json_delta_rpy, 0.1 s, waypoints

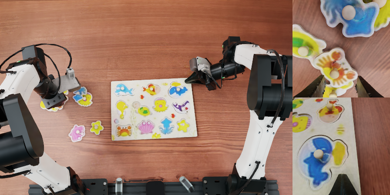R 372 -133 21, -6 83 -56, 100 2 -8, 0. L 304 332 40, 1 0 -100, -87 -50 -1, 36. Camera 12 19 880, 33 0 -94, -2 -100 -1

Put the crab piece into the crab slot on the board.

{"right": {"position": {"x": -12.4, "y": -8.0, "z": -24.0}, "rotation": {"roll": -4.5, "pitch": 2.5, "yaw": 0.9}}, "left": {"position": {"x": 13.6, "y": 8.5, "z": 7.3}, "rotation": {"roll": 1.1, "pitch": -2.1, "yaw": -1.2}}}
